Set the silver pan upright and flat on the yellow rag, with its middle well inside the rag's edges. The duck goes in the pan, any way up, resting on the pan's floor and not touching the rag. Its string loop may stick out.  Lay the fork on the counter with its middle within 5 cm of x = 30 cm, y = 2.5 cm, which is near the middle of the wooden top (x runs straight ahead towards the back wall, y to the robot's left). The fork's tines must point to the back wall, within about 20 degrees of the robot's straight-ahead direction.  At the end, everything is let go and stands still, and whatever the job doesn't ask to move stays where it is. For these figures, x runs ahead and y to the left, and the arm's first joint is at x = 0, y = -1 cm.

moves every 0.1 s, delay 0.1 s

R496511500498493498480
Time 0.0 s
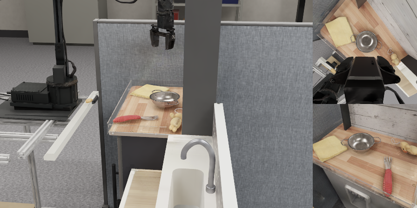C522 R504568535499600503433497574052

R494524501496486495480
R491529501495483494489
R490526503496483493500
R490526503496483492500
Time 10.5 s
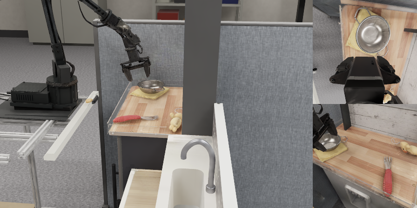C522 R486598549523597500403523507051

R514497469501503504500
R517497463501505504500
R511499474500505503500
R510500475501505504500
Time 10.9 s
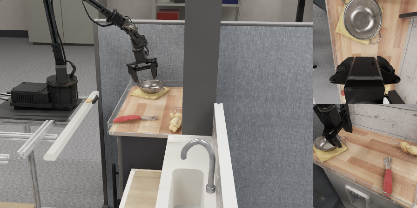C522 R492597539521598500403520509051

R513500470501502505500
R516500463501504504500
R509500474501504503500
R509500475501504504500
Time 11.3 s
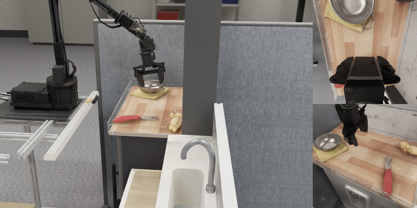C522 R497597528516599500402516510051

R513499470501503504500
R515499463501504504500
R509500474501503504500
R509500475502503503500
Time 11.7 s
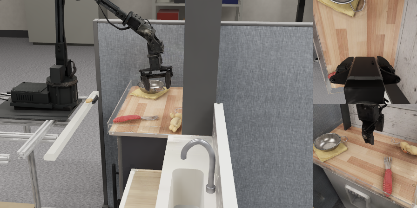C522 R502597518511599499401511512051

R512500470502502504500
R515500464502504504500
R509501475501503503500
R508500475501503503500
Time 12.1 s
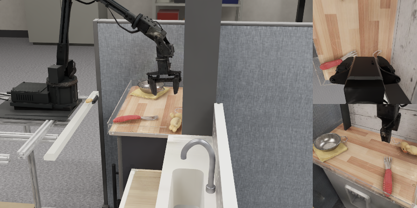C522 R507597507506600500401506514051

R511499472502502504500
R511500470501503504500
R508501475501502503500
R504500484
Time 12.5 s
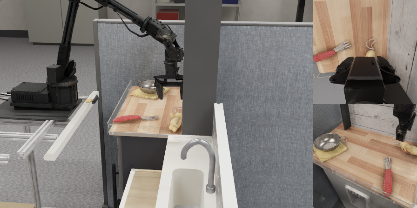C522 R511596498502600501401502516051

R502504488501501502500
R502507490
R502508490
R501507491
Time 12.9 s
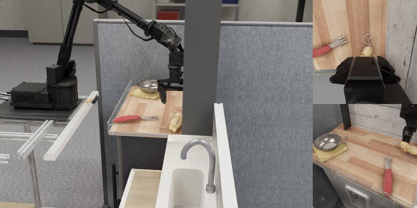C522 R513599494500600502401500516051

R501505492
R501504492501501501500
R502504492
R502504492
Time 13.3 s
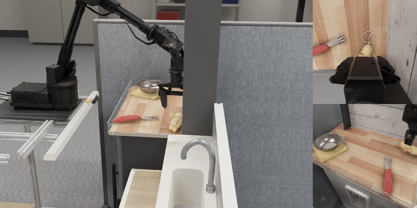C522 R514601492499600502401498517051

R501503494
R500500495
R500499496
R499498496
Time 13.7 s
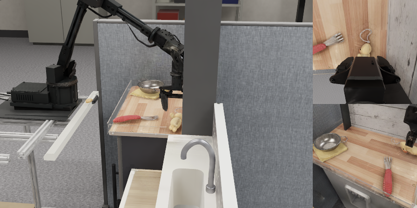C522 R514602491498600502401497517051

R500498497
R500498497
R500498497
R499499498
hold
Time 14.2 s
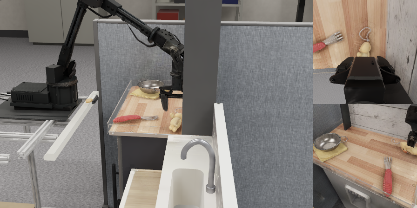C522 R514602491498600502401498517051

hold
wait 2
R500512500
R500523500
R499530501
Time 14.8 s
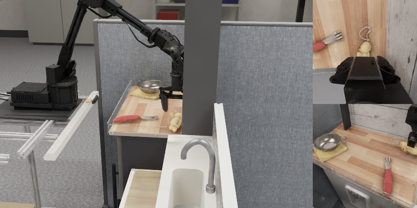C522 R514604490499600502401498517051

R497533502
R497521502501500502494
R498508502501500501494
R500502502500500500488
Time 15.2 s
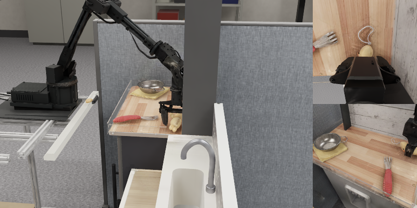C522 R514613490497600502401497517048

R500501502500500500488
R499501502500500500488
R500501502500500500488
R500500501500501500488
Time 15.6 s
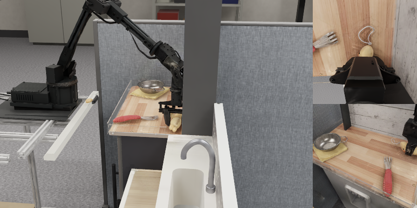C522 R514613490497600502401497517031

R500500501500501500488
R500500500500500500488
R500500500500500500489
R500500501500500500490
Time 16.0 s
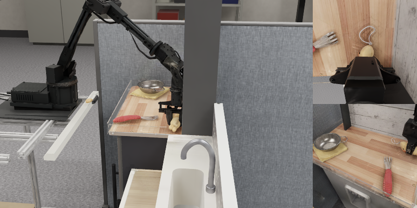C522 R514613490497600502401497517019

R500500500500500500494
R500500500500500500494
R500486501500500500494
R500473500500500500504
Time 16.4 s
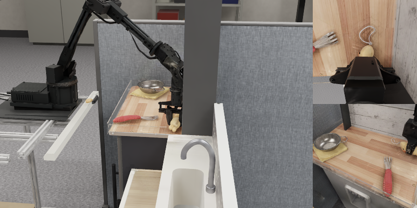C522 R513613490497600502401497517019

R501465499
R503460499
R502474499
R502488499
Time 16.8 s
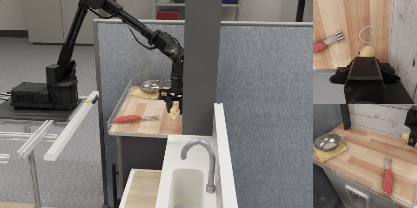C522 R513603491497600503401496516019

R500496499
R500496499
R500496500
R500496500
R500497499
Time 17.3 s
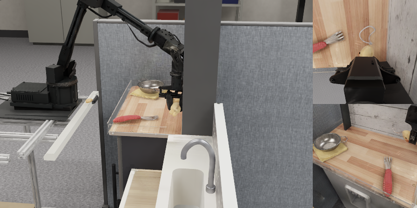C522 R514602491497600503401497516019

R501497500
R500498500
hold
hold
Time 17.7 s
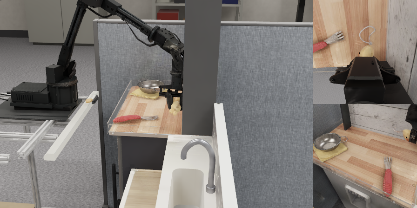C522 R514601490497600503401497516019

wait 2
R496500515500503500500
R492500529500506500500
R492499529500505500500
R494500533500504499500
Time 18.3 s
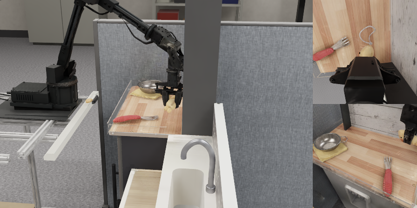C522 R510601496495600504403495525019

R493500535500506499500
R492500537500506499500
R495500528
R494500528500503499500
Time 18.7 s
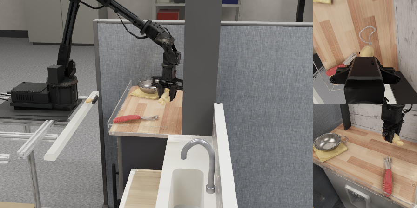C522 R507600508496600503406495533019

R492500533500507499500
R491500538500505499500
R495500529500503499500
R494501528500503499500
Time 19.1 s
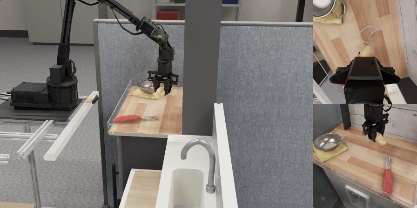C522 R504600520496600503409495542019

R492501533500506499500
R490500538500505500500
R494500528500502499500
R494501528500503499500
